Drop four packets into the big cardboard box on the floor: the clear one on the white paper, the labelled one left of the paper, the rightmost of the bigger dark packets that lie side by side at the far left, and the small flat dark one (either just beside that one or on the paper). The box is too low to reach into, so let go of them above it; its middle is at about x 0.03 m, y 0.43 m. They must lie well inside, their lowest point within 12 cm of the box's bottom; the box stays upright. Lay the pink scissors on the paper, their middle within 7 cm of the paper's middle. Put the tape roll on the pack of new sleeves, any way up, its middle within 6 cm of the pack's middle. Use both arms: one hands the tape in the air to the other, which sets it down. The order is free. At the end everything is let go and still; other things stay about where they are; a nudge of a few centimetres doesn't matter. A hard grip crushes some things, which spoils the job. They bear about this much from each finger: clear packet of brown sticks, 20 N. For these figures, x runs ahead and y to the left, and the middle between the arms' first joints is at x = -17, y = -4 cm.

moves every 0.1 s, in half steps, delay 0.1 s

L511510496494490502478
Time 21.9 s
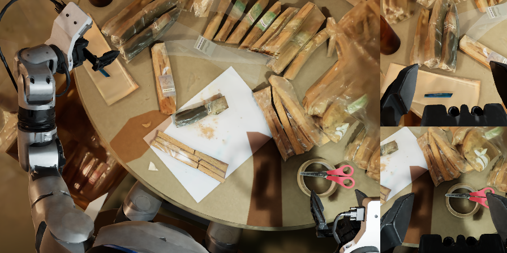C579 R572668247495561579600508500084e552663191 L456673330554563556573499432084e430658266

L523522493491480504478
L542538486481464507489
L549548483477452511500
L558556477471442514500
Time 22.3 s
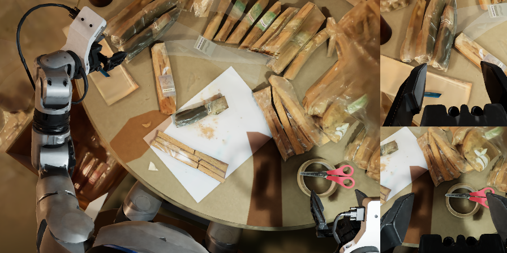C579 R572668247495561579600508500084e552663191 L462679328546569557581494442063e437661267

L555558476469438514500
L539558480468430523500
L543564474465426527500
L535566473465432527500
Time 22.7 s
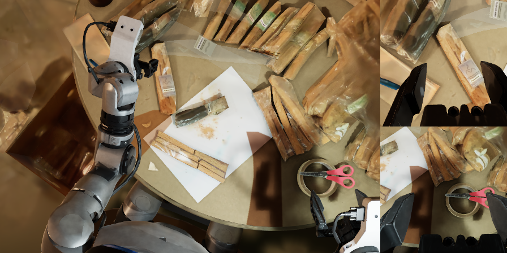C579 R572668247495561579600508500084e552663191 L477689324525581554596488474063e465664266

L530562477470440521500
L532550483477458513500
L531536486484472509500
L517516495493488505500
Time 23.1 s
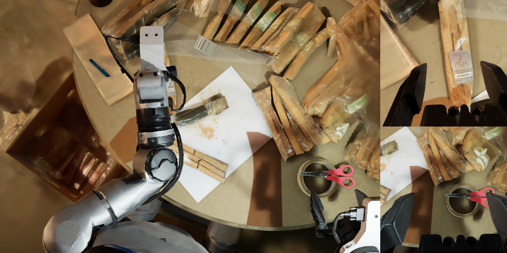C579 R572668247495561579600508500084e552663191 L483699320498591541600498509063e484653262

L517496504
L511484511505504502500
L510480513508504503500
L510478515510504503500
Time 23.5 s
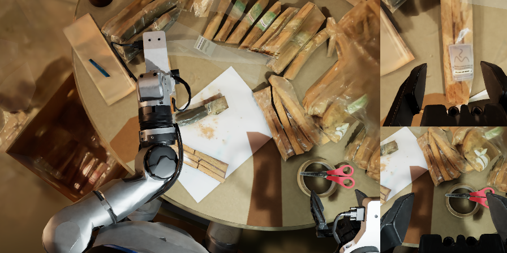C579 R572668247495561579600508500084e552663191 L484703318495593536599500514063e485652262

L509476516510504503500
L507480512507504501500
L505488507
L503494503
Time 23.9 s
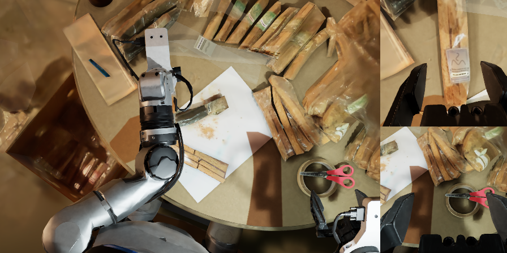C579 R572668247495561579600508500084e552663191 L485700320495592539599500513063e485651262

hold
hold
hold
hold
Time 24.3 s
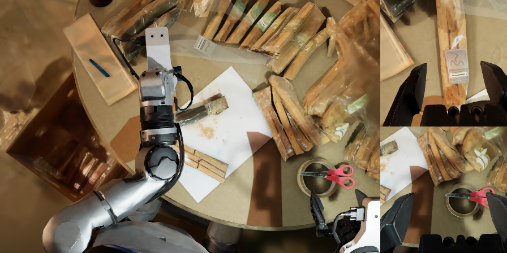C579 R572668247495561579600508500084e552663191 L485700320495592540599500513063e485651262

L503524501
L506548500
L504564500
L502566499
L500554500
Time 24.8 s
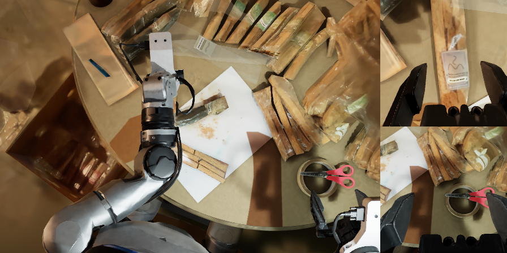C579 R572668247495561579600508500084e552663191 L486707320495591540599500512063e484653262

L499544498
L497528497
L497516497
L495510498497498499460
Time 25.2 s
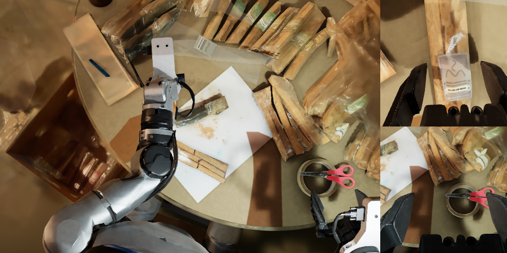C579 R572668247495561579600508500084e552663191 L487713320496591541599500511063e483656262

L494508496497498499460
L496508495497498499460
L496508495498500501462
L496506495498500501462
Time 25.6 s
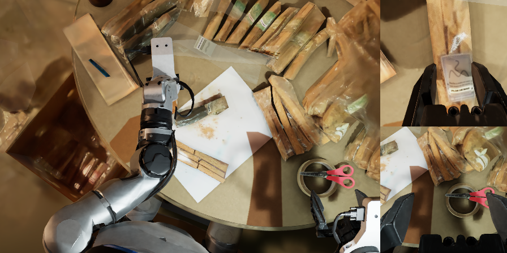C579 R572668247495561579600508500084e552663191 L486713321496591541599500512039e482656262

L496506495498500501462
L496506495
L499506496
L499506496
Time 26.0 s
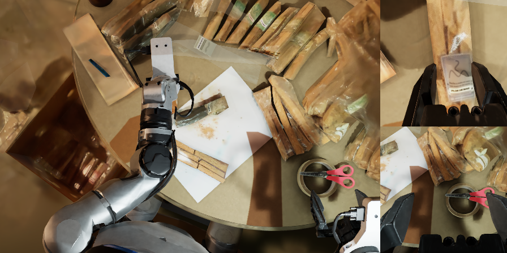C579 R572668247495561579600508500084e552663191 L486713321496591541599499512039e482656262

L499506496
L499504496
L499504496
L499504496
L499504496
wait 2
L499476498
L499452498
L484404502
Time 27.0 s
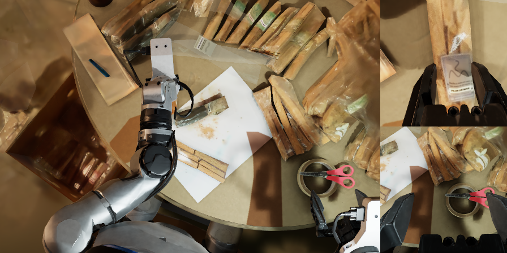C579 R572668247495561579600508500084e552663191 L486713319496592538599499512039e482656262

L474362517511500500490
L419386524520502503490
L373434521527504502490
L341460518531506507490
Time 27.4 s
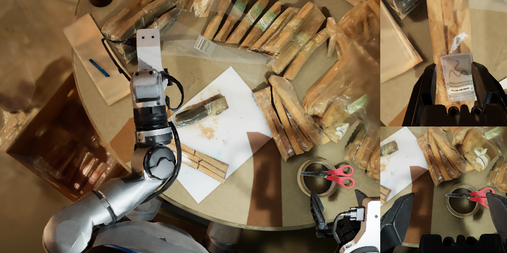C579 R572668247495561579600508500084e552663191 L476700318497592538599499512039e481656263

L360458515534514504490e389574503
L365462502525518503490
L359470487517518500490
L362474477511518500490
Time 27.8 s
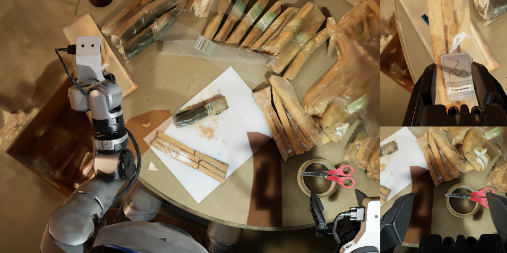C579 R572668247495561579600508500084e552663191 L442699316496588548600501507039e456671262

L366480472507520497490e396510472
L368482471509518494490e406498470
L365486470508518493490
L393486480509514494490
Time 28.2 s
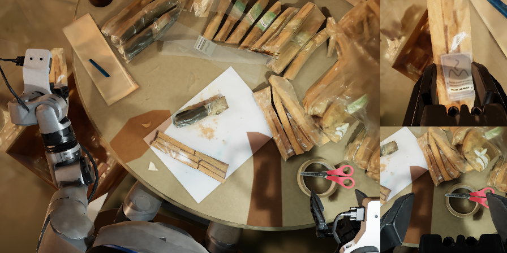C579 R572668247495561579600508500084e552663191 L419699309499588547600501499039e438673257

L422488488509510494490
L461488498509506496490
L477486503508502499490e477492492
L491484506507500501490e484494493
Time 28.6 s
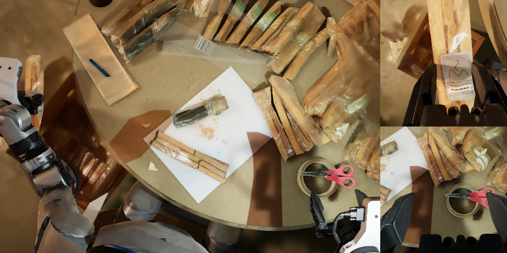C579 R572668247495561579600508500084e552663191 L407700306505588548600498493039e430671254

L494484507507500501490
L498482512509502501490
L493480509507500501490
L494484507507500501490
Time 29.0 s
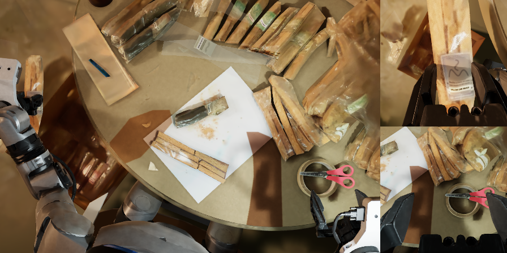C579 R572668247495561579600508500084e552663191 L407700306505587548600499493039e429671254

L496490506
L500494504
hold
hold
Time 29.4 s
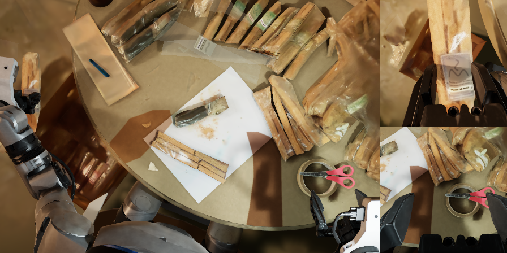C579 R572668247495561579600508500084e552663191 L406698307504586551600499493039e428670254

hold
L500500500500500500524
L500500500500500500524
L500500500500500500519
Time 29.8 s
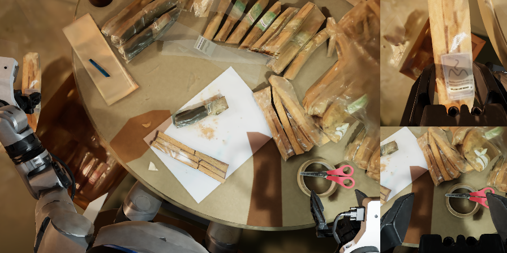C579 R572668247495561579600508500084e552663191 L406698307504586551600499493051e429670254

hold
hold
hold
hold
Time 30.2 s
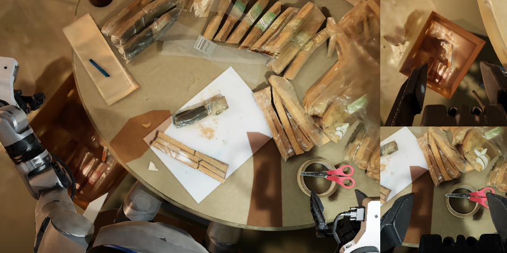C579 R572668247495561579600508500084e552663191 L406698307504586551600499493061e429671254

L527496513503508503500
L553492526507518506500
L595484548513532512500
L621480561517542517500e535512512
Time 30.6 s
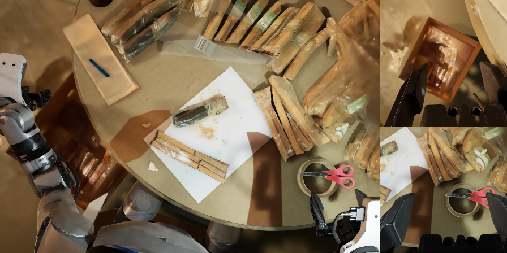C579 R572668247495561579600508500084e552663191 L413697310507584554599500486061e431671255

L640482569522548522500e543510515
L652486573521552520500
L660496576523554519500
L653504575523552521500
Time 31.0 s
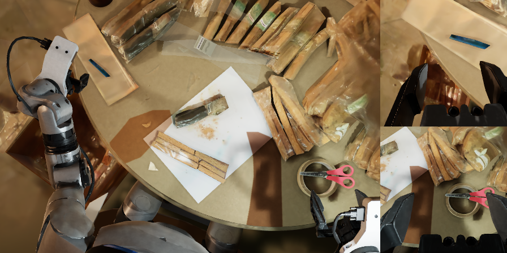C579 R572668247495561579600508500084e552663191 L436694322514578561590515460061e440673258

L648518570521552520500
L646522569521550520500
L616522553515540516500
L590522537511530511500
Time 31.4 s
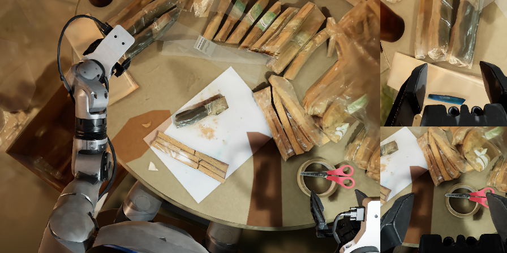C579 R572668247495561579600508500084e552663191 L461696335524571566573532439061e450671263

L550514519505518507500
L531506507503510501500
L516498502
L513494501
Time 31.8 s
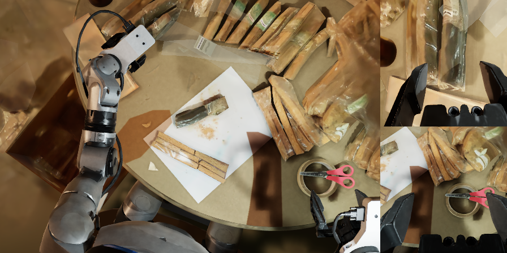C579 R572668247495561579600508500084e552663191 L467699339527571565565536433061e453669265

L513496501
L513496501
L511496500
L506498500
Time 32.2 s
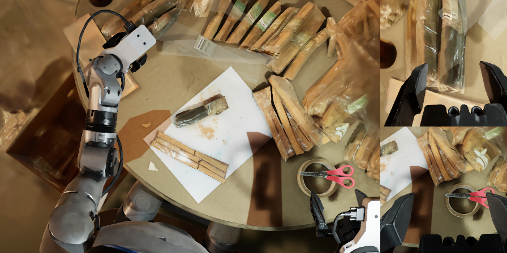C579 R572668247495561579600508500084e552663191 L468699339528570566565536433061e453669265

L504498500
hold
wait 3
L499520503
L499542503
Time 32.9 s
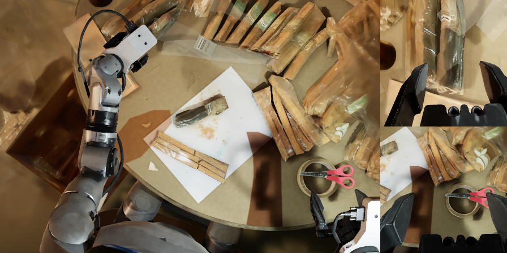C579 R572668247495561579600508500084e552663191 L469699339528570566565537433061e453669265

L493558505
L488562507
L487554505
L491540504
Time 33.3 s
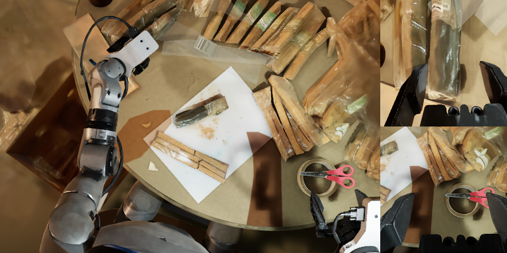C579 R572668247495561579600508500084e552663191 L469708340529570565564537432061e453669265

L494524500
L495516498
L496510495496500500460
L496510495496500500460
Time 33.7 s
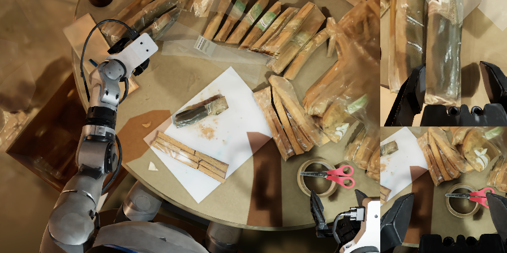C579 R572668247495561579600508500084e552663191 L468710341528569567564538433054e453668266

L498514490494502500460
L500516489493502499468
L500516489493500499470
L500514489494500500470
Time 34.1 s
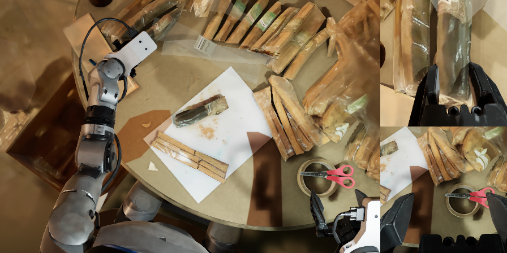C579 R572668247495561579600508500084e552663191 L468709342529568567564539434032e453667267

L500514489494500500470
L501512491
L499512492
L499512492
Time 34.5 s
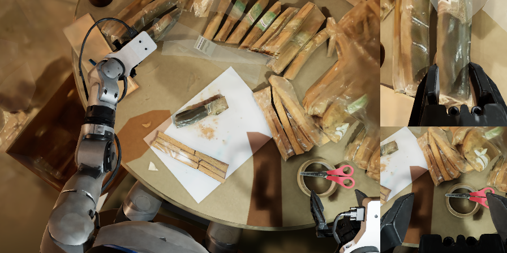C579 R572668247495561579600508500084e552663191 L468709342529568567564538433032e453668266

L500510494
L500510494
L500510494
L500508494
L500508494
L500508494
L500510494
L500510494
L500510494
L500508494
L500508494
L509494484
L518480474
L525440471
L527400476
L504366477512494504490
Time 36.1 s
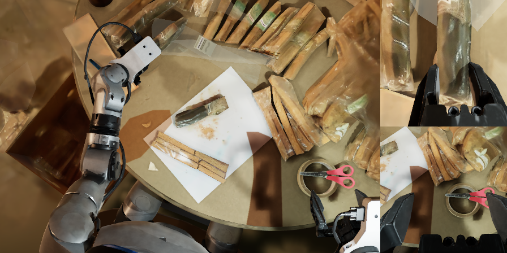C579 R572668247495561579600508500084e552663191 L472708334531574560564530429032e454671263

L478344478519490505490
L424384470517482504490
L378428469514476503490
L354458468512472502490
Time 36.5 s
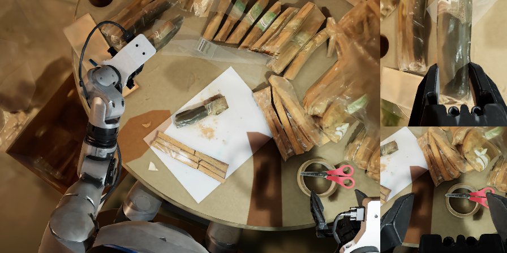C579 R572668247495561579600508500084e552663191 L467692326528574561567529432032e451673260

L351460471515472500490
L351464471515470500490
L350470469515468500490e424498455
L348474470513462499490e433494456
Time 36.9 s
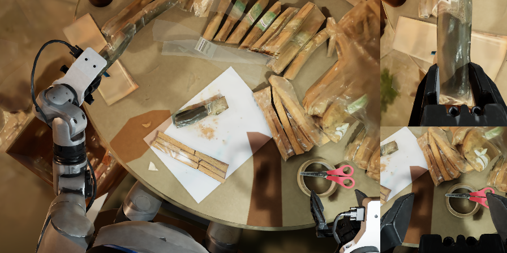C579 R572668247495561579600508500084e552663191 L441692317518575563578528444032e438676252

L348480470513456499490
L348484470512454497490
L340488467511452500490
L342492466509454501490
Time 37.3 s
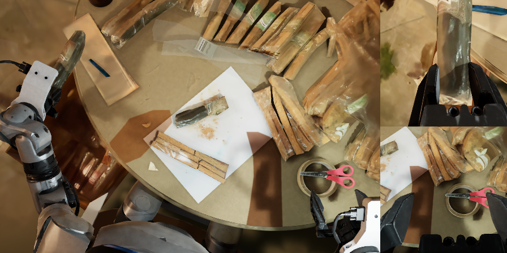C579 R572668247495561579600508500084e552663191 L418694309506575566591523465032e429676245

L347492466510454503490
L376488476509464505490
L405484484507474508490
L442478495508486510490
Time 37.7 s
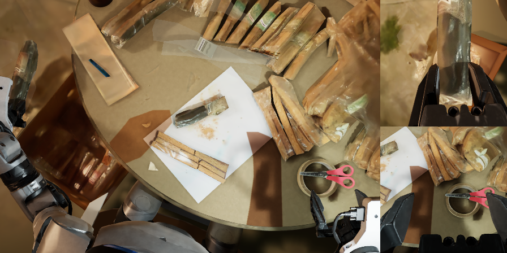C579 R572668247495561579600508500084e552663191 L397697303494576565598518488032e426675242

L462474502507492512490
L474472506507496512490
L477472507507498512490
L477470507508498514490
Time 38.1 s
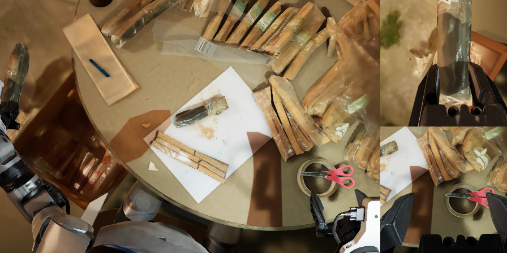C579 R572668247495561579600508500084e552663191 L394698302492576565598517491032e425674242

L477470507508498514490
L483478507506498510490
L491486504503500507490
L494492502
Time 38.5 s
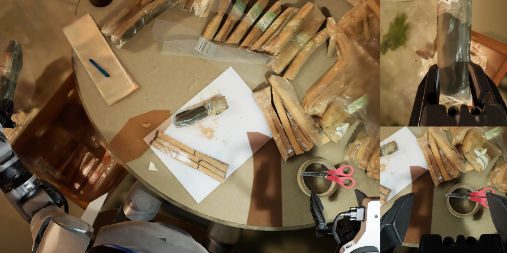C579 R572668247495561579600508500084e552663191 L391696302488574566597522493031e424674242

L496494501
hold
hold
hold
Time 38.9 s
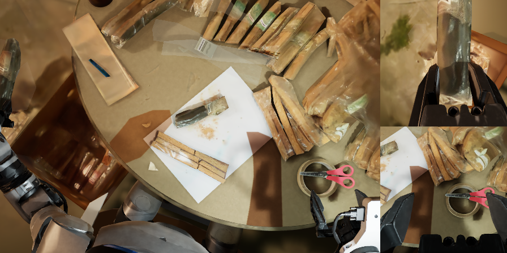C579 R572668247495561579600508500084e552663191 L391695303487573567597523493031e424673242

hold
L500500500500500500524
L500502500500500500524
L500502500500500500519
hold
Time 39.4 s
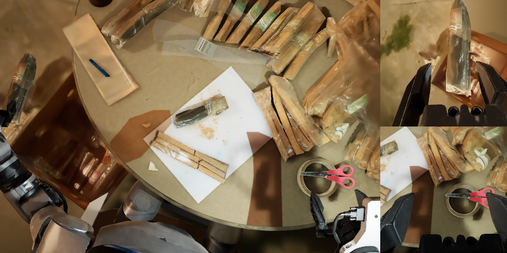C579 R572668247495561579600508500084e552663191 L391694303487573567597524492053e424673242

hold
hold
hold
L530502501499508496500
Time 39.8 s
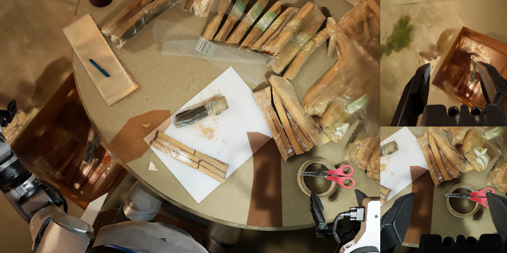C579 R572668247495561579600508500084e552663191 L391694303487573567597524492054e424673242

L562500503495518493500
L611496508491536493500
L644496510487548490500
L665498510486554491500
